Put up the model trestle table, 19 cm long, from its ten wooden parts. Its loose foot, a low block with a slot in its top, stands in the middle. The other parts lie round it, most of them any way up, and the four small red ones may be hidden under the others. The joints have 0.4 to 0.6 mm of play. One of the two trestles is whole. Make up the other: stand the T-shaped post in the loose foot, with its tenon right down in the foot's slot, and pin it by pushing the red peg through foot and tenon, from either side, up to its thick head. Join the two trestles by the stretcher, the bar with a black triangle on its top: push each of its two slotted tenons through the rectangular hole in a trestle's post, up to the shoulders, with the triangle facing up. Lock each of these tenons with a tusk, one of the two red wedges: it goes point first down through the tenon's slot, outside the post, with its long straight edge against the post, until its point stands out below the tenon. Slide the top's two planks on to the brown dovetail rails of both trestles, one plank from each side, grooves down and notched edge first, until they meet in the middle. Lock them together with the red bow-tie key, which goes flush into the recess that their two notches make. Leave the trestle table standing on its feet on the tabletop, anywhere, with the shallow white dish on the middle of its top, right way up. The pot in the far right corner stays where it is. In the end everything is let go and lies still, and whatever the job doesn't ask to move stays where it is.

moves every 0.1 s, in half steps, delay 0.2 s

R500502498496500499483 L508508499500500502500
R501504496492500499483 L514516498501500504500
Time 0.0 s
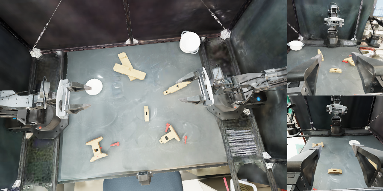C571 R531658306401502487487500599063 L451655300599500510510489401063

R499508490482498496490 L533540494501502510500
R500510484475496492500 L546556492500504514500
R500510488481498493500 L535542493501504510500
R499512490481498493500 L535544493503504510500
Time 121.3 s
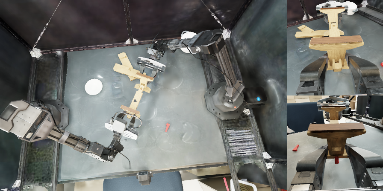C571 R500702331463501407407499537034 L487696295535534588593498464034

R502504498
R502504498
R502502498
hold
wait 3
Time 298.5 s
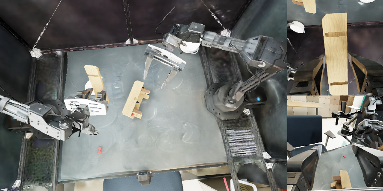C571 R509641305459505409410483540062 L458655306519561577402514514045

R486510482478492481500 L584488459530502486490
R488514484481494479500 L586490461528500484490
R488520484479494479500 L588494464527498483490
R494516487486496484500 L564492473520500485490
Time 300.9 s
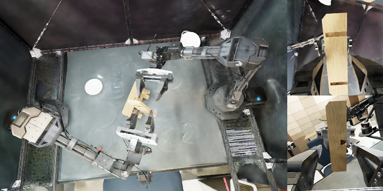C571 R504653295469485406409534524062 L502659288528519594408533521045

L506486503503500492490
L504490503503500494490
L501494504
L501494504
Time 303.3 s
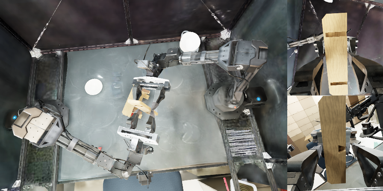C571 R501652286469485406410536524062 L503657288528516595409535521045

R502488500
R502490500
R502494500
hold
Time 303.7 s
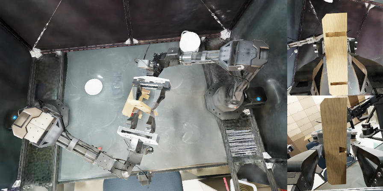C571 R501651286469485406410535525062 L503657288528516595409535521045

hold
hold
R500500500500500500460
R500500500500500500460
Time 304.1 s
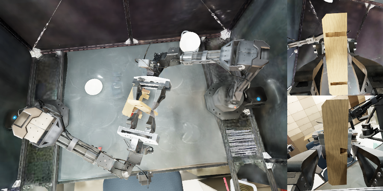C571 R501651286469485406409534525062 L503657288528516595409535521045

R500500502500500500460
R500500502500500500460
R500502500500500498460
R500500502500500500460
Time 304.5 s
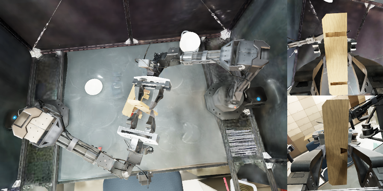C571 R501651286469485406409534525045 L503657288528516595409535521045

L500498500500500500518
L500500500500500500518
L500498500500500500516
hold
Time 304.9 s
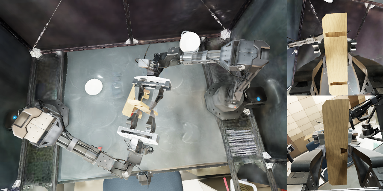C571 R501651286469485406409535525045 L503657288528516595409535521053

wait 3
R500502500 L497498494
R498500498 L495498489
L490494470
L488494456498500498500
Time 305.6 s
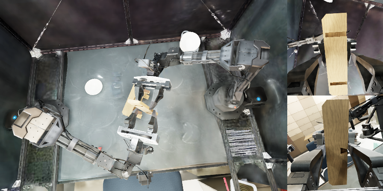C571 R501651286469485406409535524045 L503657288528516595409536521062

R500498502502500502490 L483496445495502491492
R501492504506500503490 L482500443492502485492
R503482505513500508490 L482502457490500472495
R505468507520502513490 L484506472487498466500
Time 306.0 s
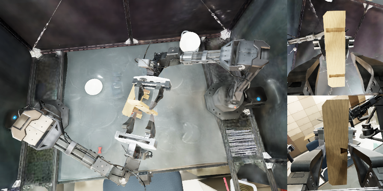C571 R501650286469486406409534524045 L501655283527517595410539519057

R505456511530504516490 L485506480485496462500
R506448513536504519490 L482508485485496462500
R506450513540506520490 L480504485483498461500
R506454513540506520490 L478504487483498461500
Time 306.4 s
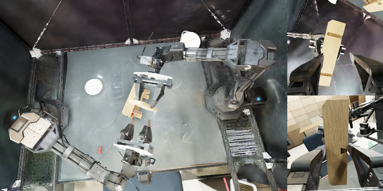C571 R502645287470496405407524528045 L499656278529518594420559513055

R506462513542508516490 L478500487481498459500
R506468513542510514490 L478502487482498457500
R506476515543512512490 L480504487482496457500
R508486515541514510490 L480506487483496459500
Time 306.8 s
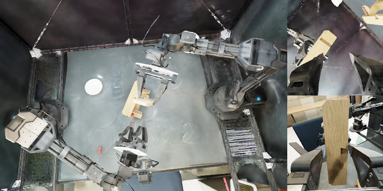C571 R504638288467516407406506535045 L496658277530519593438578504055

R508500515542514506490 L478508485483496459500
R508512515542516502490 L478508485481496459500
R508530513543514498490 L478508485481496459500
R509542511541514494490 L477510489481496459500
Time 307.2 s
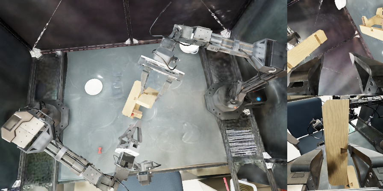C571 R505637292458537417410491542045 L494660275532520593460592494055

R510560514542512490490 L477512489481496459500
R511578512540512485490 L478514487481496459500
R511592512535510483490 L480514487483496463500
R511596512531508482490 L480514487487496466500
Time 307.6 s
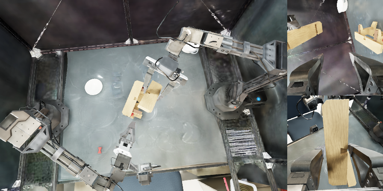C571 R507644295454558433413483546045 L491663274534521592486597483055

R509584511527506483490 L481512489488496472500
R509584509523504483490 L483510490489496474500
R509588507523502481490 L483512490487496474500
R507594507523502481490 L481514489487498474500
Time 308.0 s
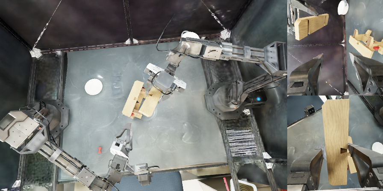C571 R509658297457573447413483546045 L489665273535521591506597475055

R505600507521500479490 L481514491487498474500
R507602507521498479490 L481514489487498474500
R509604507521498477490 L483516490488496472500
R506574503514500484490 L487510492492498483500
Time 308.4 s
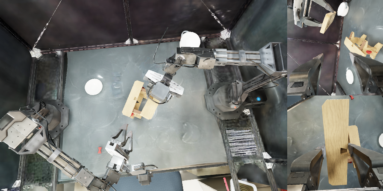C571 R511671299465583458412485545045 L488668272535522591523592469055

R506574503512498484490 L485512492492498483500
R505584505515498482490 L483514492491496479500
R509600505519496478490 L483518490489496474500
R508574501514496484490 L487514492494498483500
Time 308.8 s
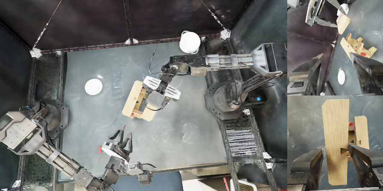C571 R512683300473590466410489543045 L486670271536522591536587465055

R501572504512496486490 L485518490493498481500
R497582508514496484490 L481526489487496474500
R499576508512496484490 L481526489491496477500
R493564507510496487490 L481528489489496474500
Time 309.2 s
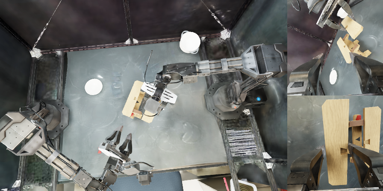C571 R512695302481594473409493540045 L485672270536522591549578462055

R484552510507498491490 L479536489488494468500
R479536509505498495490 L476546487487494464500
R481524507 L476552487487494464500
R489514505 L476556487487492466500
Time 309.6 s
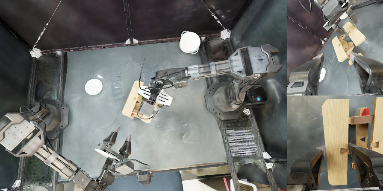C571 R511704303489597478408498538045 L482676269537521590566562458055

R494510503 L476558487489492466500
R498508502 L474560486489492466500
R497506504 L474562486489494464500
R497508504 L473566488489494464500
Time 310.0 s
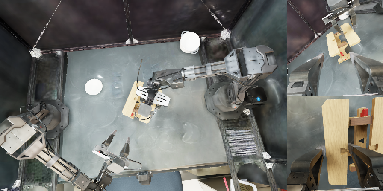C571 R509706303489597478408498538045 L479683267537521590582539457055

R497508504 L471566488491492464500
R500506502 L476566499492494469500
L481564507494494473500
L492562525496496483500
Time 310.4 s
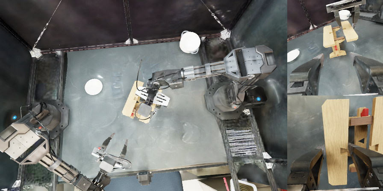C571 R509706304490597478407499538045 L476693266538518591591512460055

L502560541497496490500
L512556560
L518552575
L510538558505498505500
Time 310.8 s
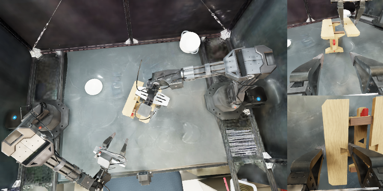C571 R509707304489597478407498538045 L476701269539518590592497461055

L509534554505498505500
L507534549503500505500
L507534551503500505500
L502526541503498505500
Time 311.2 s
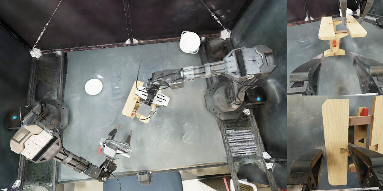C571 R509707304489597478407498538045 L480707278539517591592496461055

L500524532503498505500
L498522528503500505500
L498522530503498505500
L496522528503498505500
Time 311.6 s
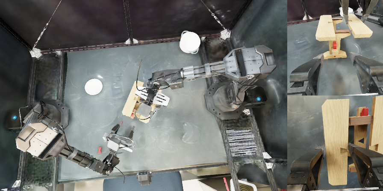C571 R509707304489597478407498538045 L482710283539517590592496461055

L494520525503498505500
L495518522503498505500
L493518521503498505500
L493518523503498505500
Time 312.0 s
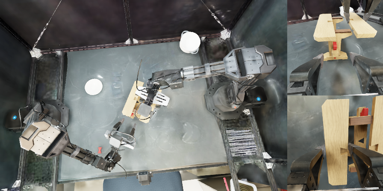C571 R509707304489597478407498538045 L484712286539517590592496461055

L493516521503498505500
L492514517503498505500
L490510513503498505500
L488510511503498505500
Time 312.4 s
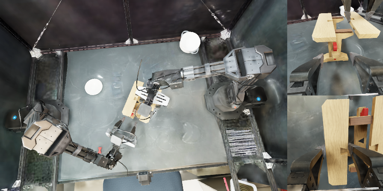C571 R509707304489597478407498538045 L485713288539517591592496461055

L488510511503498506500
L489510509503498506500
L488510511503498505500
L489508509
L493504505
L496502501
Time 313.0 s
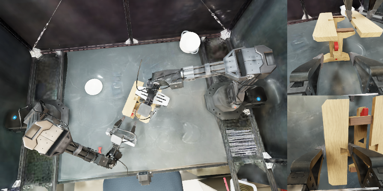C571 R509707304489597478407498538045 L484714289538517591592498461055

hold
hold
hold
hold
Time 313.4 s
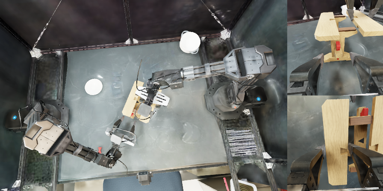C571 R509707304489597478407498538045 L483714290538516591592499462055

L505502505
L511502512500498500500
L515504522500496500500
L520506527498494500500
L523504525
L519502521
L518500517500498500500
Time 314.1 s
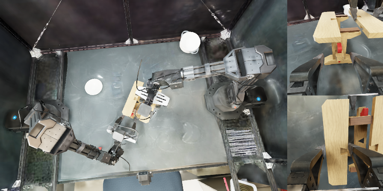C571 R509707304489597478407498538045 L484716294535516592594499465055

L516498512
L514500512
L515498510
L513498508
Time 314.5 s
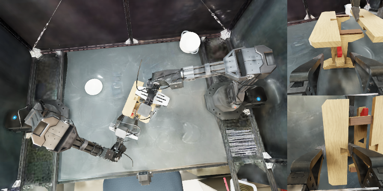C571 R509707304489597478407498538045 L486716297533517593594500466055

L513498508
L512498504
L510498499
L508498497
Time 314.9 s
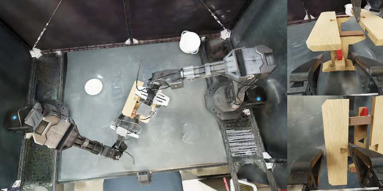C571 R509707304489597478407498538045 L487717299533517593594500466055

L508496497
L508496497
L508496497
L506496499
L504498499
hold
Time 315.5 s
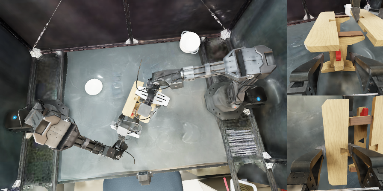C571 R509707304489597478407498538045 L488717299534517593594500466055

hold
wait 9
L500500500500500500460
L500500500500500500460
L500500500500500500460
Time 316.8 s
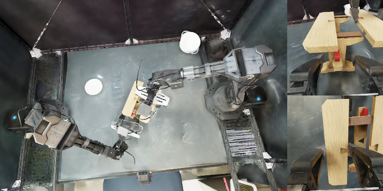C571 R509707304489597478407498538045 L488717299534517593594499466048

L500500500500500500467
L500498500500500500467
L500500500500500500467
hold
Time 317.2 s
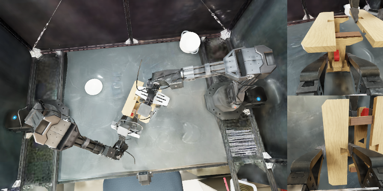C571 R509707304489597478407498538045 L488717299534517593594499466034

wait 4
R498500502
R496498501500496500490
R494498501
R492498503498494500490
R492498503
R492498501
R492498501
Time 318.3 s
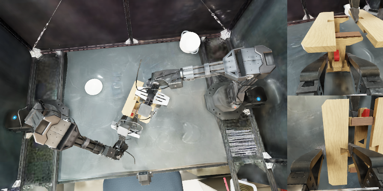C571 R509707304491597478406499535045 L488717299534517593594499466034

R492498499
R492498499
R496498501
hold
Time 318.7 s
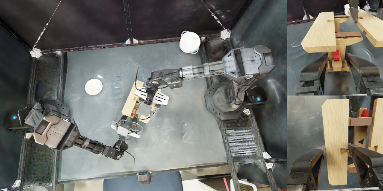C571 R508706304491597477406499535045 L488717299534517593594499466034

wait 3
R498502502
R496502501
R494502501
R494502503
R495500503
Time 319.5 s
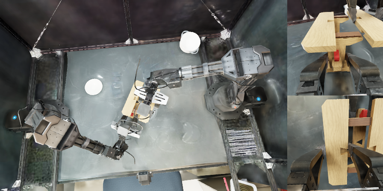C571 R508706304490597477406499535045 L488717299534517593594499466034

hold
hold
hold
R500502502
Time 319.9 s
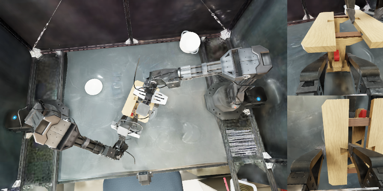C571 R507707305491597477406499535045 L488717299534517593594499466034

R498504502
R496504501
R495506503
R496504501
R496504501
R498504502
hold
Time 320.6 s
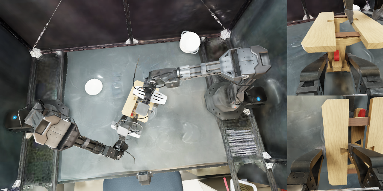C571 R506707305491597477406499535045 L488717299534517593594499466034

hold
hold
R500504500
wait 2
R498502502
R494502503
R492502503
R489502505
R485502504
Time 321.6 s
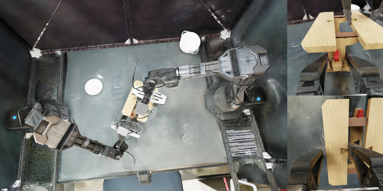C571 R506707305490597477406499534045 L488717299534517593594499466034

R500500500500500500490
R500500500
hold
hold
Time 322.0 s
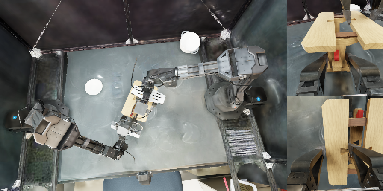C571 R505707306491597477406500533045 L488717299533517593594500466034

R498500500
R495500503
R492500503
R489500505502502502490
R483500506
R481500507
R483498506
R487500504
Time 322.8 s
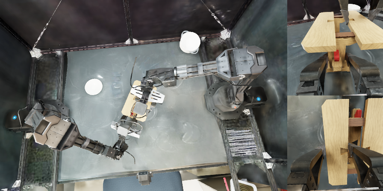C571 R504707306491597477406499533045 L488717299533517593594500466034

R490500503
R492500503
R494500501
hold
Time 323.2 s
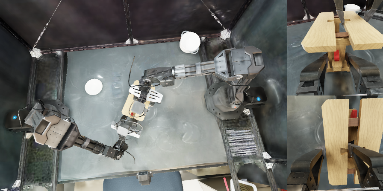C571 R502707307490597478406498533045 L488717299533517593594500466034

R496498501
hold
R498500500
R500498498
R500500498500500500514 L500500500500500500521
R500498498500500500512 L498502500500500500521
R500500498500500500510 L500500500500500500518
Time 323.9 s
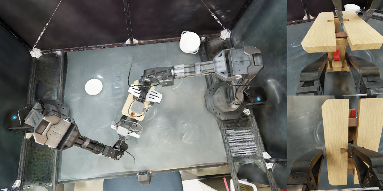C571 R501707307490597478406498533045 L488717299533517593594499466034

L496502499
R500496498 L496502499
L496502499
R502496498
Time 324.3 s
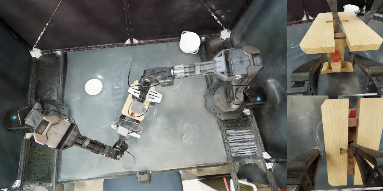C571 R501708307490597478406498534055 L489716299534516593594499465053

R500488500 L495498489
R502482502 L493496481
R504466503502506502500 L489492466
R503450505503512506500 L485488447
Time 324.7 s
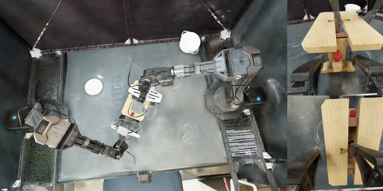C571 R501708307491597478406499534055 L488717299533517593594500467053

R505436505505522511500 L481478431
R508432499506530513500 L478466422
R513440496507534511500 L478452422
R513450492507534511500 L476444426
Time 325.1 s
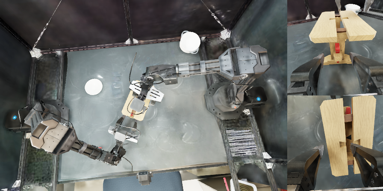C571 R502700308486597481410496544055 L485715292532516593594501467053

R511466493505524509500 L484452443
R511468493503526510500 L486450454496506499500
R513466496503534510500 L486444458494510501500
R515466494500538512500 L486440472492522503500
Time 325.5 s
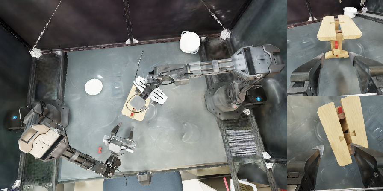C571 R503692307477596487422489561055 L481709281533516593594501466053

R515470492500540512500 L485448490491530509500
R515476494498540512500 L489454509486536510500
R515482494498540512500 L491458521484540510500
R515488496498540512500 L491460523485544508500
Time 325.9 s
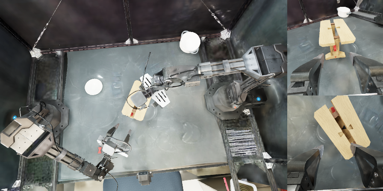C571 R505687306469595494441486580055 L479700278543523587589502455053

R517494496496540512500 L492462529485544508500
R515502496495538509500 L491462533483542508500
R515508496495538509500 L489466537483542506500
R515518494495540507500 L487466539485542504500
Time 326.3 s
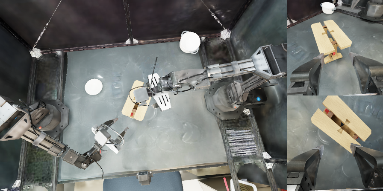C571 R508684306462592501466486593055 L477692282562534571575500434053

R515522494493540507500 L486466541486544502500
R517532494493538505500 L486466544490544503500
R517538496493538505500 L483470548492546501500
R517548496494538503500 L480474554499546504500
